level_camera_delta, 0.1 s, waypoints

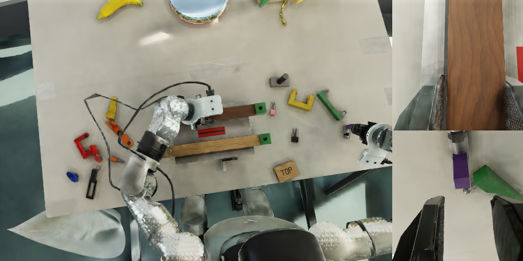R 470 753 126, 5 94 33, -98 -1 18, 27. L 48 746 162, 64 76 8, 13 0 -99, 30. Camera 833, 0 99 16, 100 0 0

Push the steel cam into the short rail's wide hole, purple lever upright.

R503500499500501500501 L500501501500500500470
